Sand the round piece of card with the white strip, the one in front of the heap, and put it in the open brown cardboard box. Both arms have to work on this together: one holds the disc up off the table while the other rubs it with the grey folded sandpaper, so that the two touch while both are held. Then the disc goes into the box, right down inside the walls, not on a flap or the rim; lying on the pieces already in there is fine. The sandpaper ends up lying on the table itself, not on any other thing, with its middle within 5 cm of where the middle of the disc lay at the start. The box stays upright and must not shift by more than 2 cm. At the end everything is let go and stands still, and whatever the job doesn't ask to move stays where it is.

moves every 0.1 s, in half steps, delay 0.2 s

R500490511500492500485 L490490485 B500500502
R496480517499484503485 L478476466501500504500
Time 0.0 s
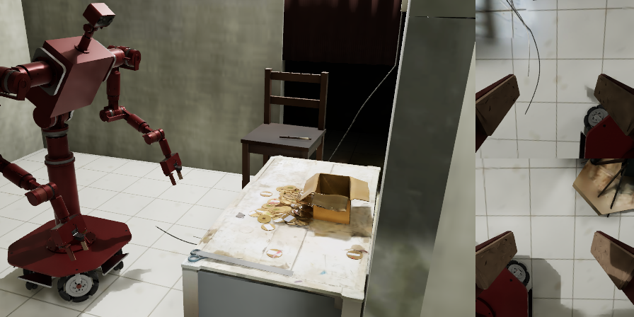C520 R340748654530595490466501406074e252655680 L415749846530595492466503406074e331656880 E500542

R496466529498472505495 L461460442501500508500
R495456538496462506500 L452450424501500508500
R495448547496456506500 L443442413501502508500
R494442552498452505500 L439438408502502510500
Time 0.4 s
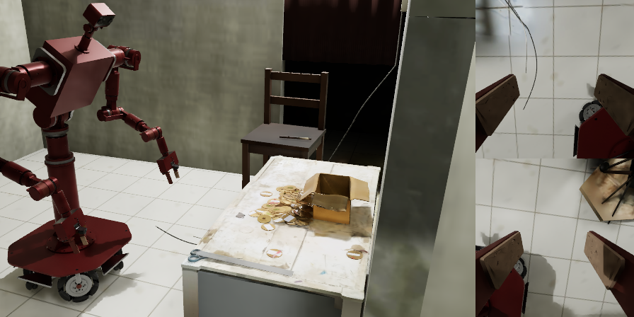C520 R341742659530595494482499402061e251655678 L410744839527596494466504406074e328656875 E500542

R494440552498450505500 L439436408502500510500
R496440551496452506500 L441436407502500510500e495500455
R499440552497452508500 L439436408502500510500e506500461
R499440552497450508500 L440436410502502510500
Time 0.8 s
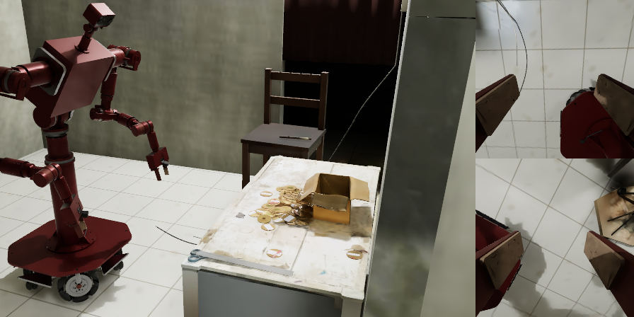C520 R340730671526596502519497402060e249654672 L397731820519598495465503406074e324655863 E500542

R499438552496450506500 L441434407501502508500
R499438552496452506500 L441434407501500508500e514496441
R499440552496452506500 L440436405502500510500e525498443
R500440551498450505500 L443436408502502510500
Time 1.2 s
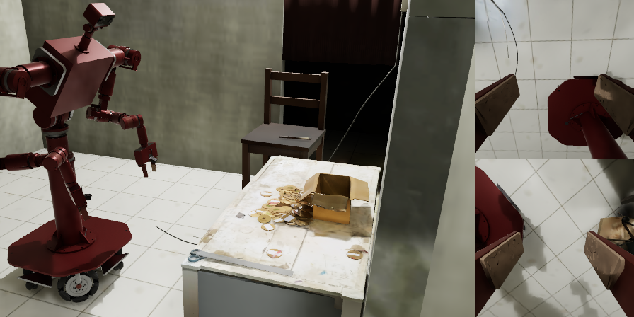C520 R339717683519598509554497416060e255655667 L384718801512599497464502407074e324654852 E500542

R500438551498450505500 L441434407502500510500
R503438552498452505500 L441434407502500510500e550494440
R503448546497460503500 L449440417501502508500e578502457
R502454540497466503500 L458448430502502506500
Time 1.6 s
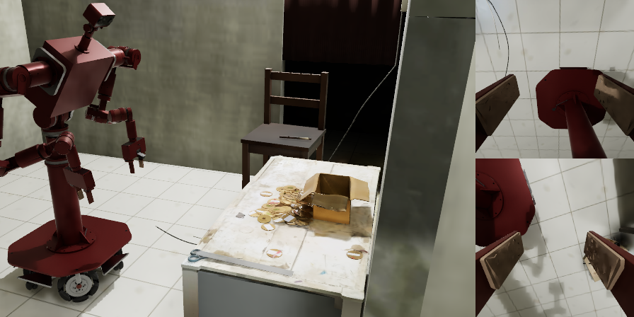C520 R339704694511599512582498442060e268658664 L371705782505600499464501407074e328653838 E500542

R500466528497474503500 L467460448501502504500
R502476521499482503500 L477470462499502503500
R502490510500492500500 L488484481
L496494495e516500498
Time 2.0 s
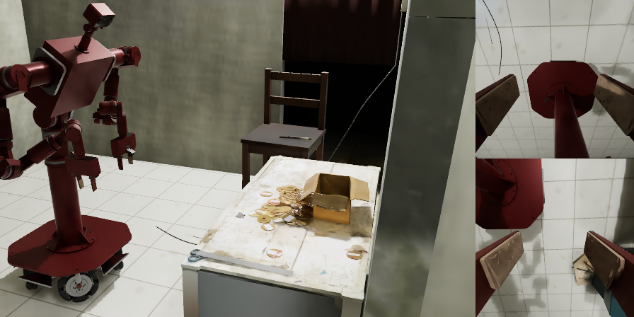C520 R339695702505599512593500463060e280660666 L363696769500600500464500407074e342652830 E500542

Le511500500
hold
L499498496
L499498496
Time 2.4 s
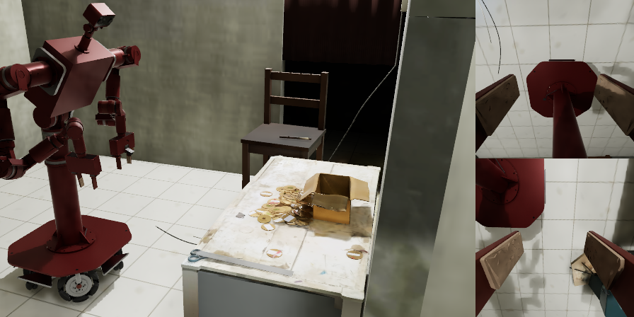C520 R339694703505599512594500466060e282660666 L362695768500600501464500407074e345652829 E500543

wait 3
E500639
E500639
E500597
E500529
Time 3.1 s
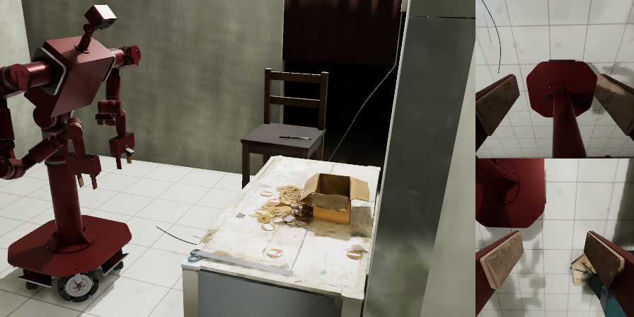C520 R339694703505599512594500466060e282660666 L362695768500600501464500407074e345652829 E500553

hold
hold
B505501500
B510501499
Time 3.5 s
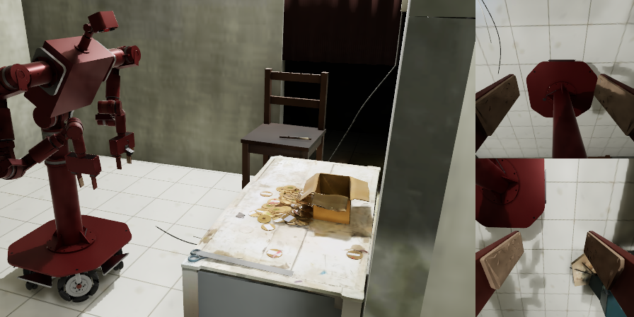C520 R339694703505599512594500466060e282660666 L362695767500600501464500407074e346652829 E500570

B515502499
B518503499
B519504499
B519504499
B519504499
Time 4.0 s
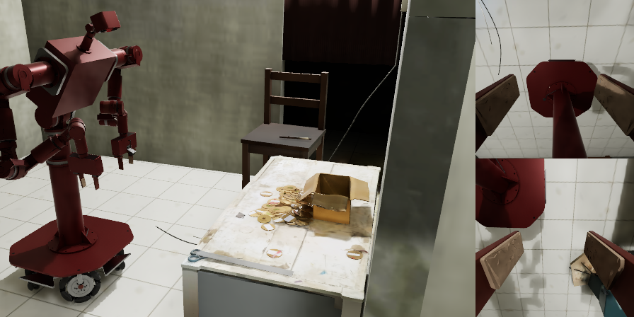C520 R342694702505599512594500466060e285660665 L365695767500600500464500407074e349652828 E500570

B519504499
B519504499
B519504498
B519504498
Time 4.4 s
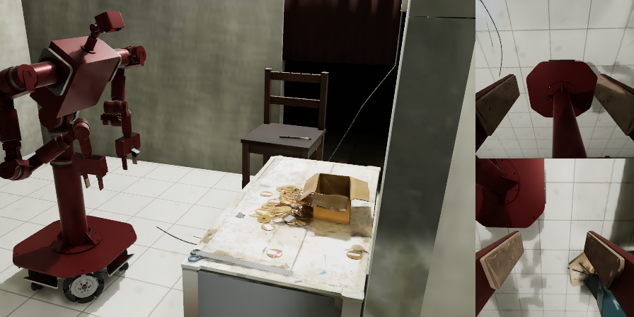C520 R347694701505599512594500466060e290660664 L370695765500600500464500407074e354652827 E500570

B519503498
B519503498
B519503498
B519504498
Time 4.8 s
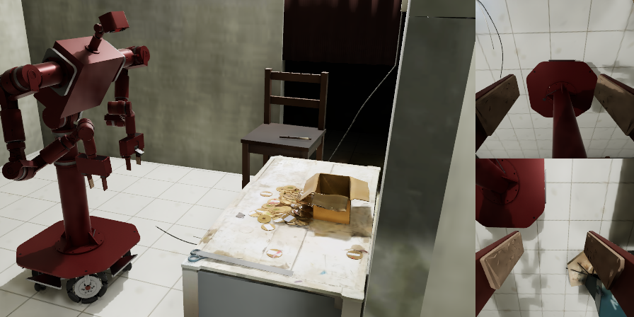C520 R352694700505599512594500466060e294660663 L375695764500600500464500407074e359652826 E500570

B519504499
B519504499
B519504499
B519504498
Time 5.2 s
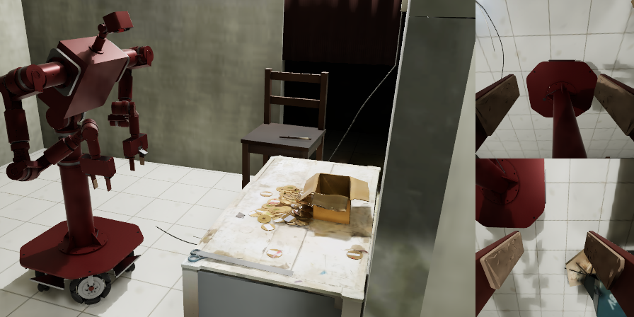C520 R356694698505599512594500465060e299660662 L380695763500600500463500407074e364652825 E500570

B519504498
B519504498
B519504498
B519504498
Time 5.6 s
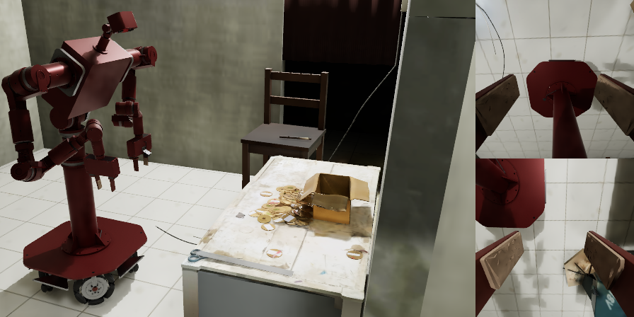C520 R361694697505599512594500465060e303660661 L385695761500600500463500407074e369652823 E500570

B520504499
B520504499
B520504499
B519504498
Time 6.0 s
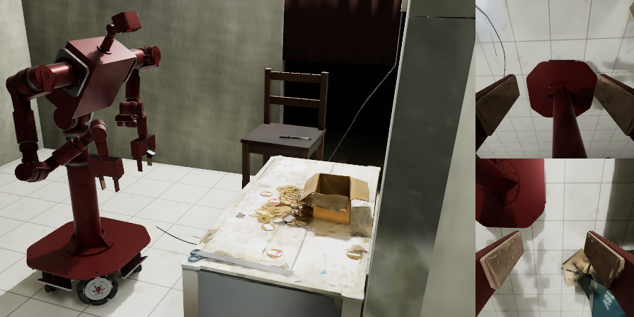C520 R366694696505599512594500465060e308660659 L390695760500600500463500407074e374652822 E500570

B519504498
B519504498
B519503498
B519503498
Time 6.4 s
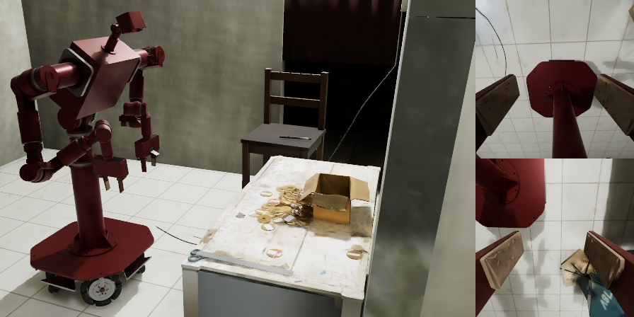C520 R371694694505599512593500464060e312660658 L395695758500600500462500407074e379652821 E500570

B519503499
B519504499
B519504499
B519504498
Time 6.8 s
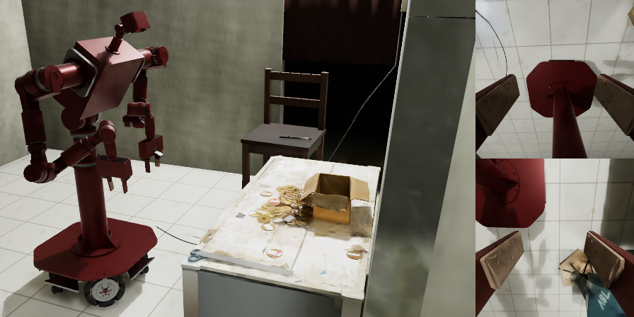C520 R375694693505599512593500464060e317660657 L399695757500600500462500407074e384652819 E500570

B519504498
B519504498
B519504498
B519504498
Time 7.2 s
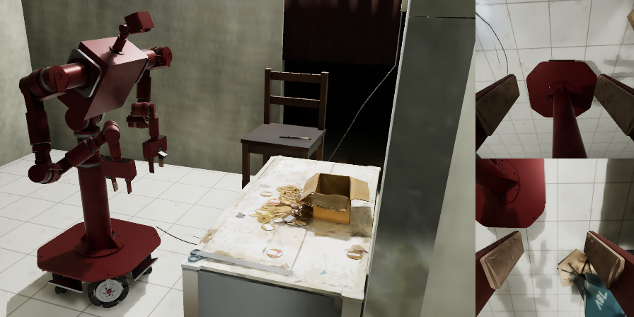C520 R380694692505599512593500464060e321660656 L404695756500600500462500408074e389652818 E500570

B519504499
B519504499
B519504498
B519504498
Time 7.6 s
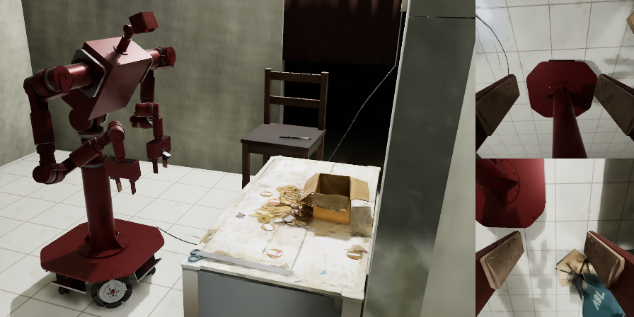C520 R384694690505599512593500464060e326660655 L409695754500600500462500408074e394652816 E500570

B519504498
B519504498
B519504499
B519504499
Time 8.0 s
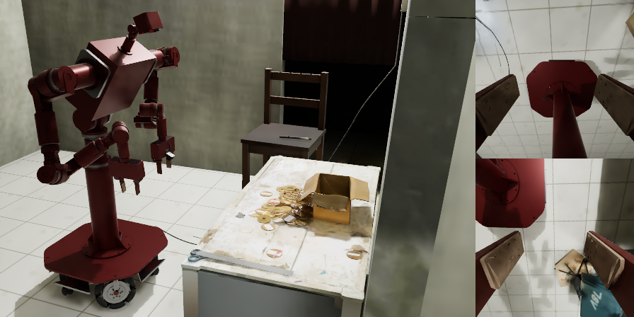C520 R389694689505599512593500463060e331660653 L414695753500600500461500408074e399652815 E500570

B519504499
B519504498
B519503498
B519503498
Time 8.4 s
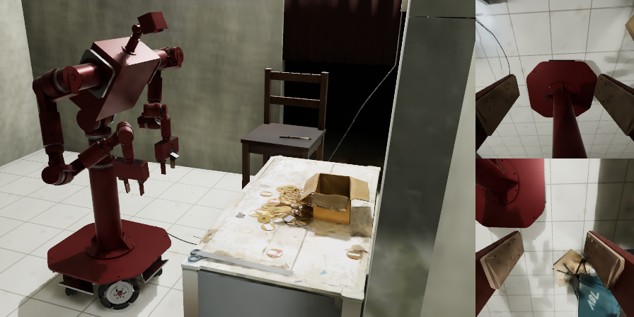C520 R394694688505599512593500463060e335660652 L419695751500600500461500408074e404652814 E500570

B519503498
B519504498
B519504499
B519504499
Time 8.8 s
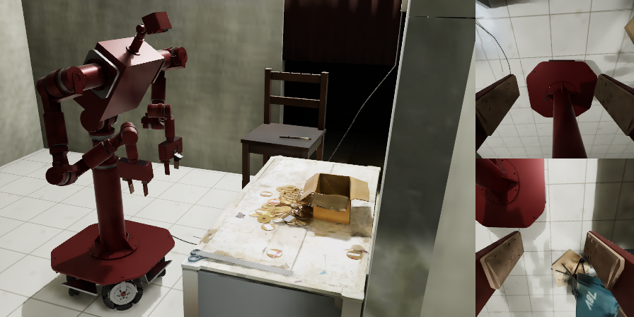C520 R398694686505599512593500463060e339660651 L423695750500600501461500408074e409652812 E500570

B519504499
B519504498
B519504498
B519504498
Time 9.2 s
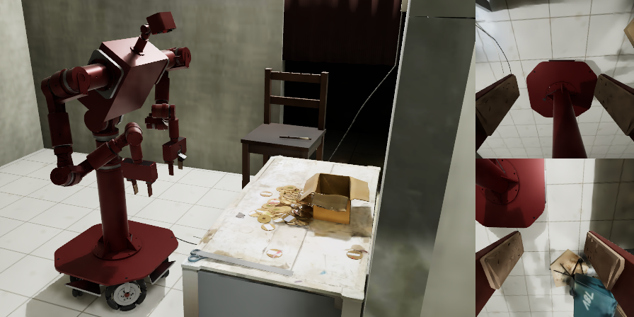C520 R403694685505599512593500463060e344660650 L428695748500600501461500408074e414652811 E500570

B519504498
B519504499
B519504499
B519504498
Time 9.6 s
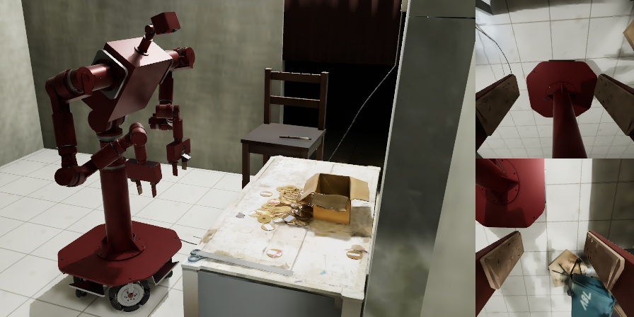C520 R407694683505599512593500462060e348660648 L433695747500600501460500408074e419652809 E500570

B519504498
B519504498
B519504498
B519504499
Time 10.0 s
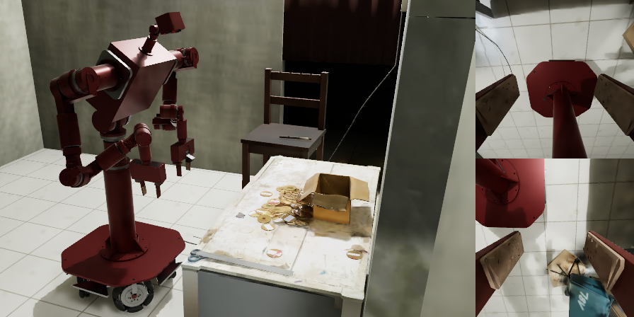C520 R412694682505599512593500462060e353660647 L438695745500600501460500408074e423652808 E500570

B519504499
B519504499
B519504498
B519504498
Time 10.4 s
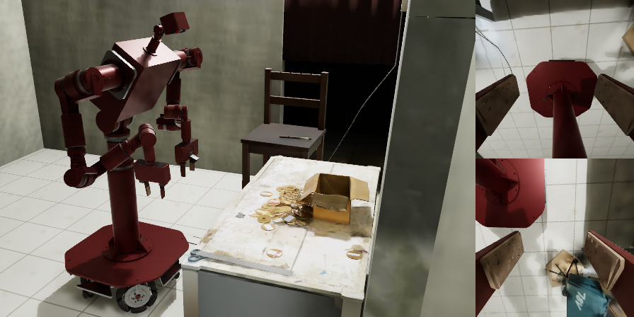C520 R417694680505599512592500462060e358660646 L442695744500600501460500408074e428652806 E500570

B519503498
B519503498
B519504499
B519504499
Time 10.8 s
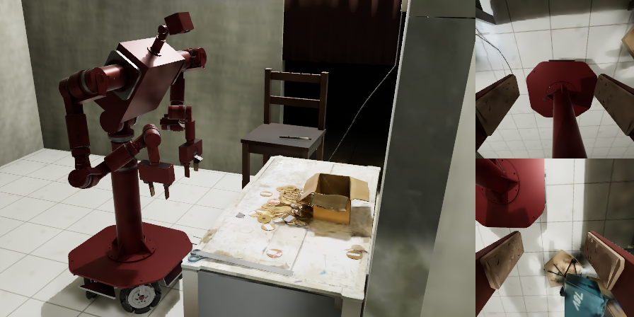C520 R421694679505599512592500462060e362660645 L447695742500600501460500409074e433652805 E500570

B519504498
B519504498
B519504498
B519504498
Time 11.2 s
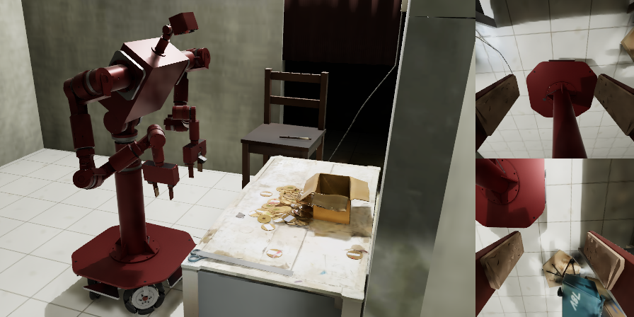C520 R426694677505599512592500461060e367660643 L452695741500600501459500409074e438652803 E500570

B519504499
B519504499
B519504499
B519504498
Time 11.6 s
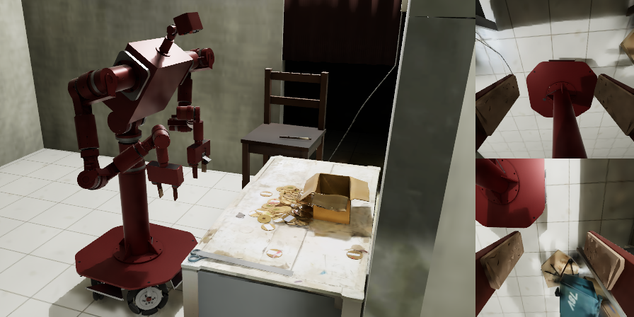C520 R430694676505599512592500461060e371660642 L457695739500600501459500409074e443652802 E500570

B519504498
B519504498
B519504498
B519504498
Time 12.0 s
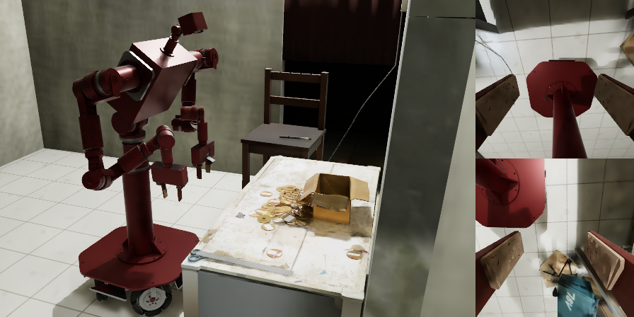C520 R435694674505599512592500461060e376660641 L462695737500600501459500409074e448652800 E500570

B519504499
B519504499
B519503499
B519503498
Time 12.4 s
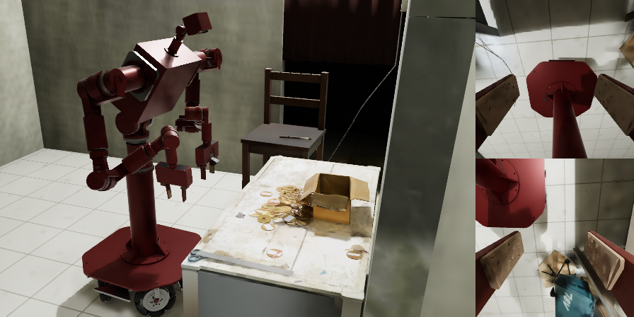C520 R440694673506599512592500460060e380660639 L466695736500600501459500409074e453652799 E500570

B519503498
B519504498
B519504498
B519504499
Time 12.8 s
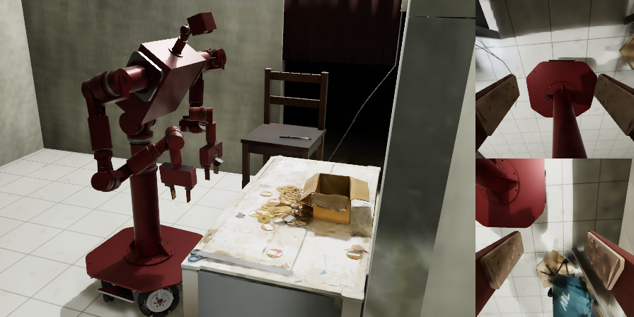C520 R444694671506599512592500460060e384660638 L471695734500600501458500409074e458652797 E500570

B519504499
B519504498
B519504498
B519504498
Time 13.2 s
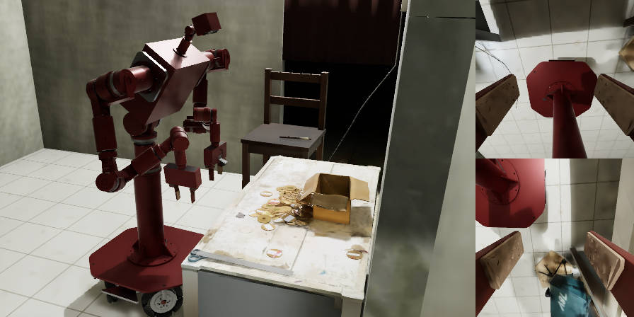C520 R449694670506599512592500460060e389660636 L476695733500600501458500409074e463652795 E500570

B519504498
B519504499
B519504499
B519504499
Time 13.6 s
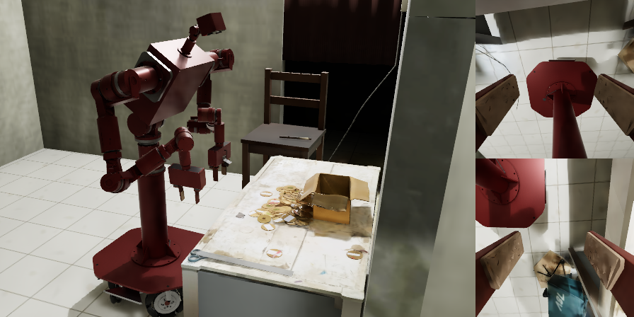C520 R453694668506599512591500460060e393660635 L481695731500600501458500409074e468652794 E500570

B519504498
B519504498
B519504498
B519504498
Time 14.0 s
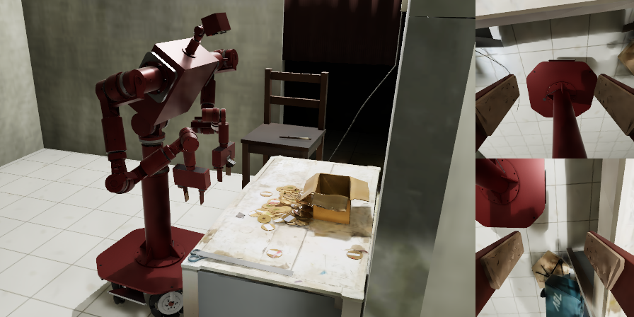C520 R458694667506599512591500459060e398660634 L485695729500600501458500409074e473652792 E500570

B519504498
B519504499
B519504499
B519504499
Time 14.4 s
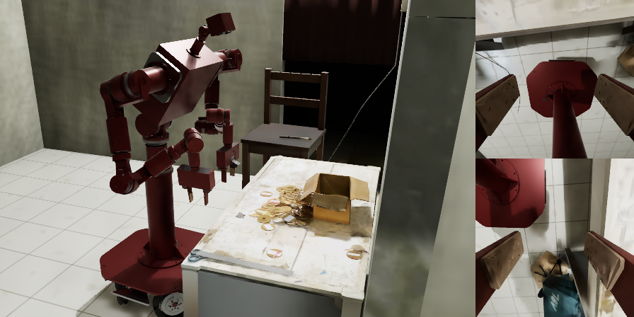C520 R462694665506599512591500459060e402660632 L490695728500600501457500410074e478652791 E500570

B519504498
B519504498
B519504498
B519504498
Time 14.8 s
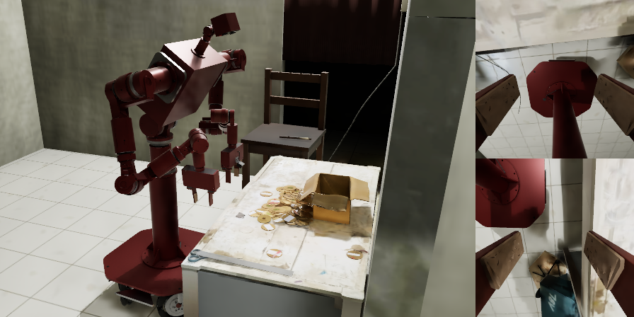C520 R467694664506599512591500459060e407660631 L495695726500600501457500410074e483652789 E500570

B519504498
B519504499
B519504499
B519503498
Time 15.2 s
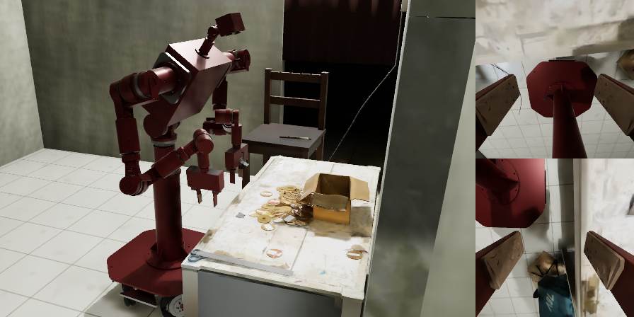C520 R472694662506599512591500459060e411660629 L500695724500600501457500410074e488652787 E500570

B519503498
B519504498
B519504498
B519504499
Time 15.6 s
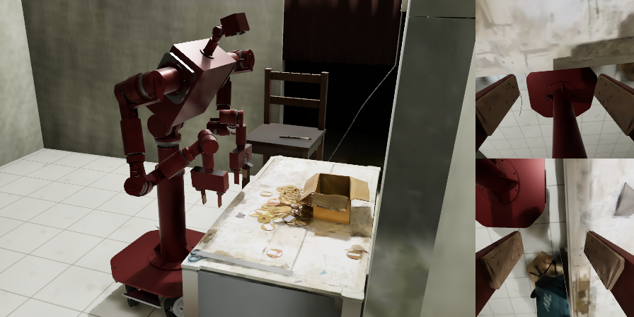C520 R476694660506599512591500458060e416660628 L504695723500600501456500410074e493652786 E500570

B519504499
B519504499
B519504498
B519504498
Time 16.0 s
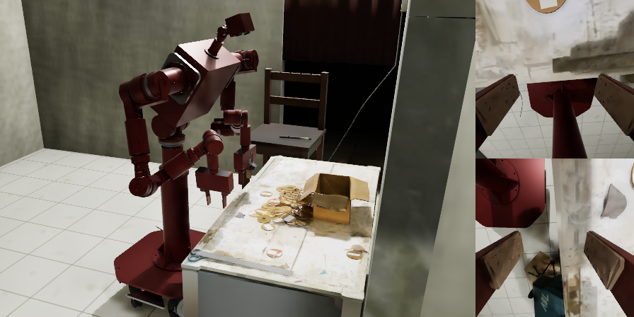C520 R481694659506599512591500458060e420660626 L509695721500600501456500410074e498652784 E500570

B519504498
B519504498
B519504498
B519504499
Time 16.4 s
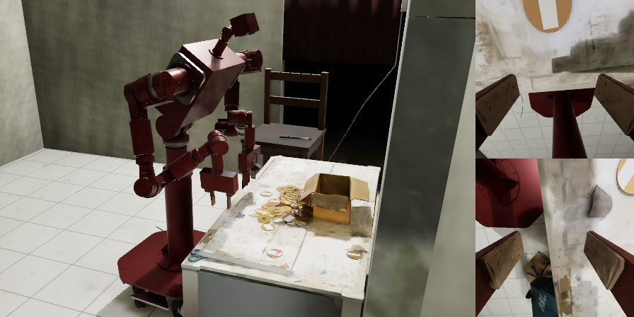C520 R485694657506599512591500458060e425660625 L514695719500600501456500410074e502652782 E500570

B519504499
B519504498
B519504498
B519504498
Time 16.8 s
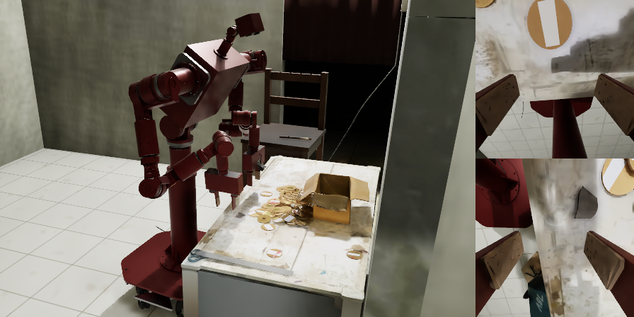C520 R490694655506599512591500458060e429660624 L518695717500600501456500410074e507652781 E500570

B519504499
B519504498
B519504498
B519504498
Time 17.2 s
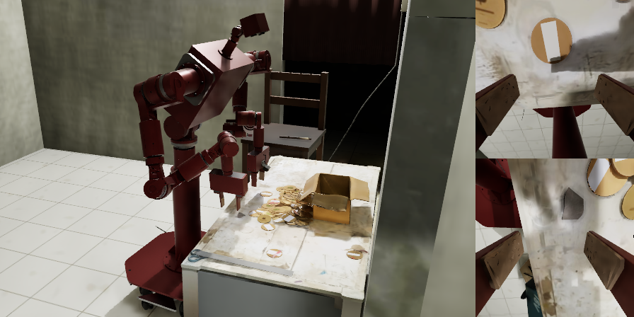C520 R494694654506599512590500457060e434660622 L523695716500600501455500410074e512652779 E500570

B519504498
B519504499
B519503499
B519503499
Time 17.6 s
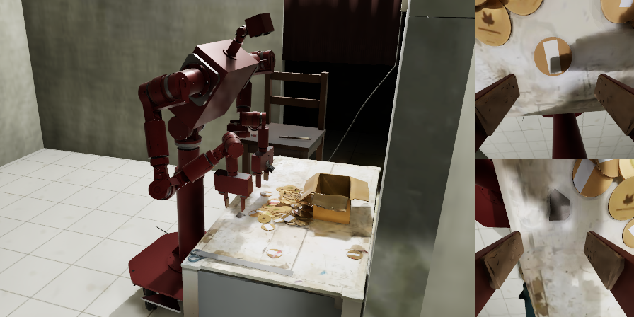C520 R499694652506599512590500457060e438660621 L528695714500600501455500411074e517652777 E500570

B519504498
B519504498
B514503499
B509502499
